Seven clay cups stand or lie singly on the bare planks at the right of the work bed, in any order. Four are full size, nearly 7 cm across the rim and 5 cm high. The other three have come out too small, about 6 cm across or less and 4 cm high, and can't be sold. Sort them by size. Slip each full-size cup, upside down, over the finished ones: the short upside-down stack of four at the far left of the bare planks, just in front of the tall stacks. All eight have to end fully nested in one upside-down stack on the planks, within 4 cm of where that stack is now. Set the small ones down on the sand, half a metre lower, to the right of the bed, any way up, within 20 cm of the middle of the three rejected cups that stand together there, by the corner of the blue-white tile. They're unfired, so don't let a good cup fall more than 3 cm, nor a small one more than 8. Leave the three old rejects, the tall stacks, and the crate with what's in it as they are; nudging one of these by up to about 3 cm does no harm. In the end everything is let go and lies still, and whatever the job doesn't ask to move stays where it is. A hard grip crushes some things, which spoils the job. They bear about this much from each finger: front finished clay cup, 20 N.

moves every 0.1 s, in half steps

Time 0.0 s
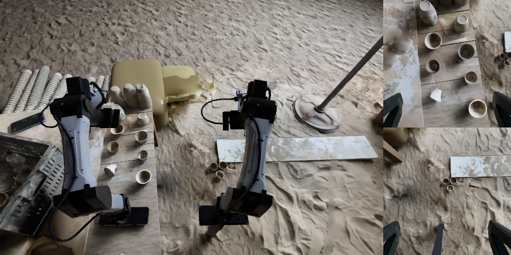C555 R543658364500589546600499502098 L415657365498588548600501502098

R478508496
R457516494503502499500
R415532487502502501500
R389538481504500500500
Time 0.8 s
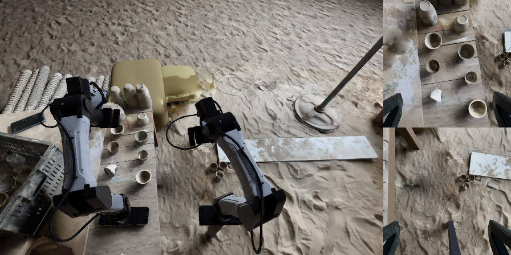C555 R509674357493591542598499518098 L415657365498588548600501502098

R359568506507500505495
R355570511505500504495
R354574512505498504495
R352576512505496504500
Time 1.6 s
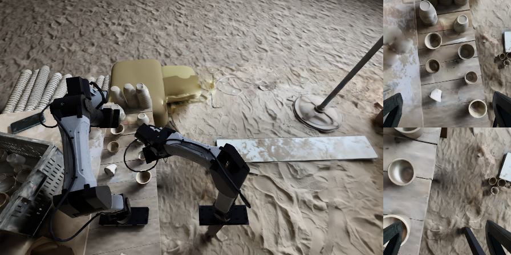C555 R462704355489593535594498535092 L415657365498588548600501502098

R374550520507492509500
R390542520508494507500
R422528519507496505500
R443520519
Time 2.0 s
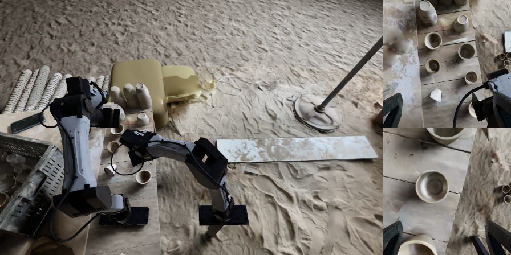C555 R448712357486593535592499539092 L415657365498588548600501502098

R470508516
R482500513
R488496508
R491494507
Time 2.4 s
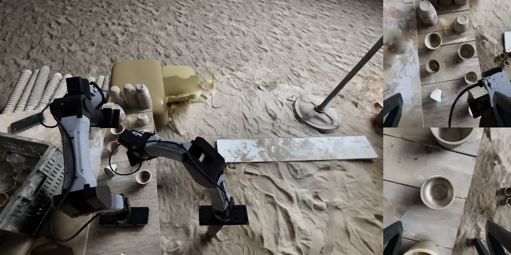C555 R445714358485592535592500539092 L415657365498588548600501502098

R493496506
R493496506
R494498504
hold
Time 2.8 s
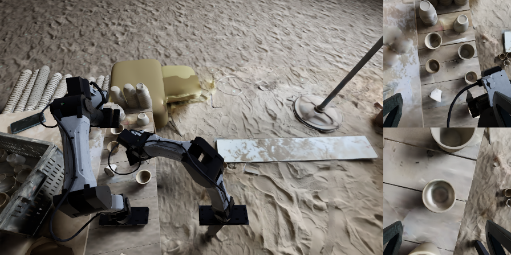C555 R444713359485592537592500539092 L415657365498588548600501502098

hold
hold
hold
hold
R489522513 L478484500510492502500
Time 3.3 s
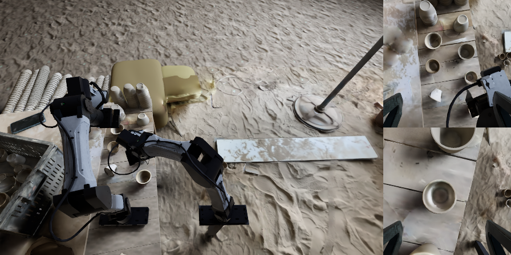C555 R443713359485591538592499539092 L415657365498588548600501502098

R475542527499500502500 L455466500521484502500
R472564534 L420440495536472505500
R477572536 L403418491549466506500
R483558532 L404414489552466509500
